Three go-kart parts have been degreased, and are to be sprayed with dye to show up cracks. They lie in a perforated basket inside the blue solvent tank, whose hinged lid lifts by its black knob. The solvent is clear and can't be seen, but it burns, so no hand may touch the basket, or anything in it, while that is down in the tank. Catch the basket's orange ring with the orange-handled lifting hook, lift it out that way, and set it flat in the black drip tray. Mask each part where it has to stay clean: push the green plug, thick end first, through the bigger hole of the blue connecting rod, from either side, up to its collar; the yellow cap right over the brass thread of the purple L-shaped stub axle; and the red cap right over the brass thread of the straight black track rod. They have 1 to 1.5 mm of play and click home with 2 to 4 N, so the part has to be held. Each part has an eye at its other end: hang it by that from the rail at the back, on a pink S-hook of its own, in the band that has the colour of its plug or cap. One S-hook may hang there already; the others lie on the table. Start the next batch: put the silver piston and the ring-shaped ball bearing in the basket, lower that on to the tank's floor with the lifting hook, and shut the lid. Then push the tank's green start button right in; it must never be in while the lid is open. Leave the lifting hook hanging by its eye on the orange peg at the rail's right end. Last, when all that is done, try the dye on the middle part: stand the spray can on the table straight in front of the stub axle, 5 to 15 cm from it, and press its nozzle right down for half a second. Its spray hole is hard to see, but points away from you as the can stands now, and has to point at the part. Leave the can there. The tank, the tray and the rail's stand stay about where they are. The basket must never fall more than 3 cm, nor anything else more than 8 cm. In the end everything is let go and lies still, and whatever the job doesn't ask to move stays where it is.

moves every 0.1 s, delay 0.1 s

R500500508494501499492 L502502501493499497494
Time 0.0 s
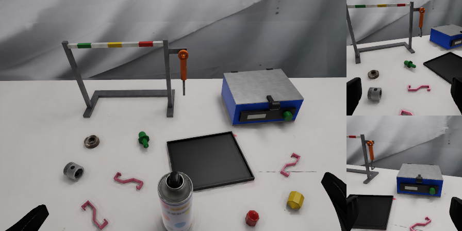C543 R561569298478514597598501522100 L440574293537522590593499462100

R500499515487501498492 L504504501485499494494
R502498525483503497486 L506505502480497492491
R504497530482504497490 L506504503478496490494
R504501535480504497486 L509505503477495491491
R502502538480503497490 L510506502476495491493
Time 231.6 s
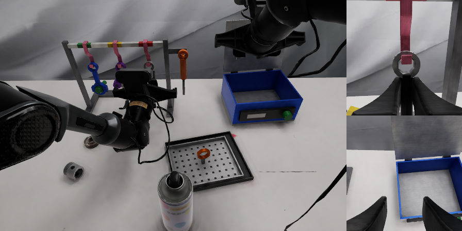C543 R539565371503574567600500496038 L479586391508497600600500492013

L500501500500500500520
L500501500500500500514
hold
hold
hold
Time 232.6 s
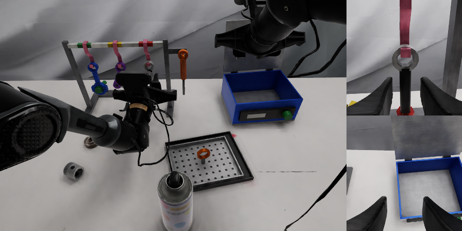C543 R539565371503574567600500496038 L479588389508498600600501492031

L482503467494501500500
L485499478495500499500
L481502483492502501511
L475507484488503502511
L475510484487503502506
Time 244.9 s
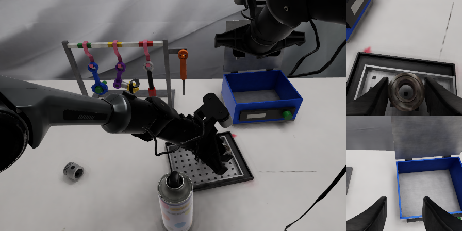C543 R539565371503574567600500496038 L527611340565571525535501406040

L496513499
L495515499
L495516499
L494516499
L495514500
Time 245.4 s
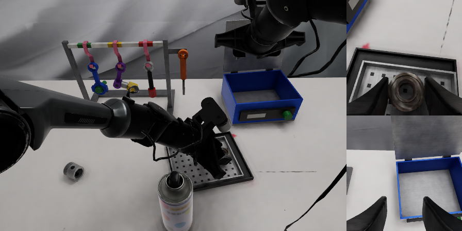C543 R539565371503574567600500496038 L526613339566571526535502406040

L496511500
L497509500499499501515
L497508500499499501515
L497509500499499501510
L496509500
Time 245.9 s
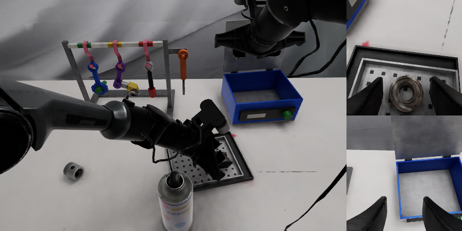C543 R539565371503574567600500496038 L526613339566570527536502407053

L496509500
L497507499
L499504500
hold
hold
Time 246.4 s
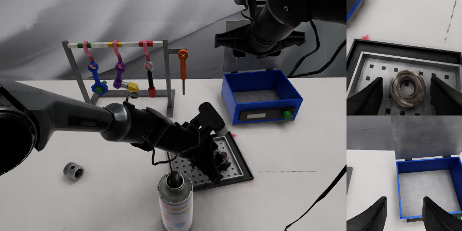C543 R539565371503574567600500496038 L525616339565571526536502407053

hold
hold
R490497501 L493491498
R480493503 L486483497
R468492504 L479478497500501501500
R462493505 L477474498500502502500
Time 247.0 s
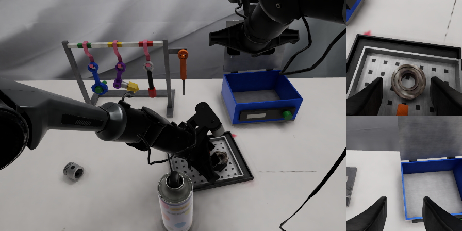C543 R533564372502574567600500497038 L521613339564572527537503407053

R463494504 L478477497500503503500
R463500504 L474482500500505507500
R464506505 L469486502500506510500
R463509506 L465488505500507512500
R464515506 L466489503500508514500
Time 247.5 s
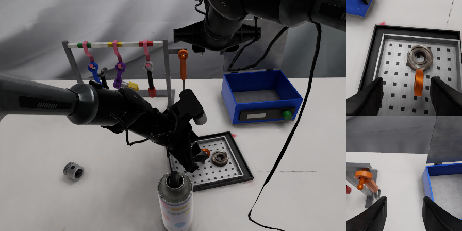C543 R517564374501574567600500497038 L510608340558577525532506406053

R465518505 L469491500501509515500
R471517505 L474494497501508514500
R480516506 L471496495501509516500
R486514508 L465497494501509518500
R496513511501502500500 L460498494501510520500
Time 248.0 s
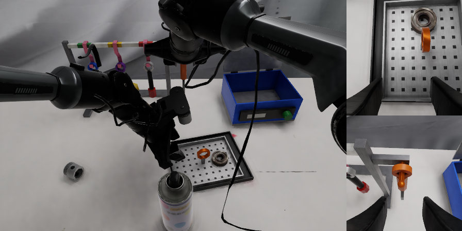C543 R503572376502575566600500497038 L496607340542589518517512402053

R502512514 L458498494502510521500
R504511515 L457499494502511522500
R504510516 L457499493502511522500
R504505512 L456499492501511522500
R503501508 L456500491501510523500
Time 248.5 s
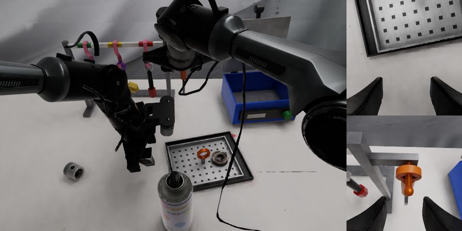C543 R502578380503575566600499496038 L480608337517597516497516401053

R502497505 L455501491501510523500
R502496504 L454502491501510523500
R502497504 L453501491501511523500
R502497504 L454500491501511523500
R502497503 L454500492502510524500
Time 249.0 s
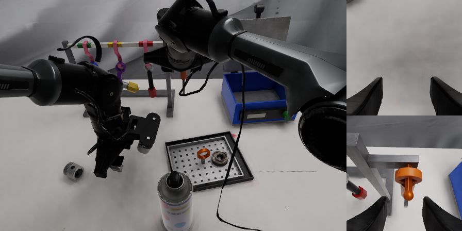C543 R502578381503575566600500496038 L464610335493598516479514403053

R502498502 L456500492502510523500
L469498494501507517500
L474497495501506514500
L476497496501506513500
L476497495501506513500
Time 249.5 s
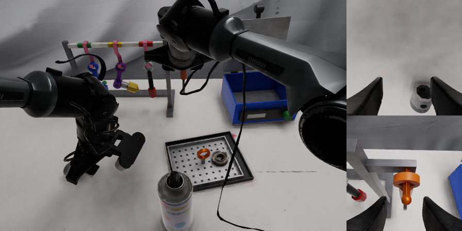C543 R503578382503574567600500496038 L450611332472594519465509407053

L479497495501505512500
L483497496501504510500
L486497497501504508500
L487496497501503507500
L488496497501503507500
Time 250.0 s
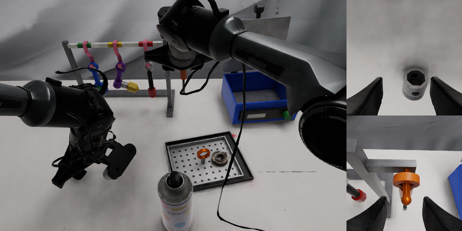C543 R503578382503574567600500496038 L443612331462590522458504409053

L488496497502503507500
L488496497501503507500
L491496498501502506500
L495496499501501504500
L496496499
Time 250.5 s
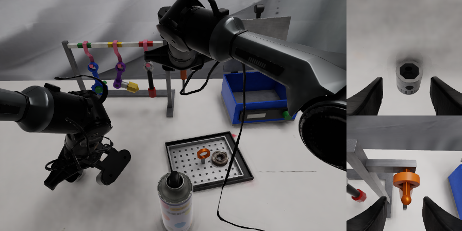C543 R503578382503574567600500496038 L440612330457587524455502411053

L497496498
L497497498
L497497498
L497497498
L498497499
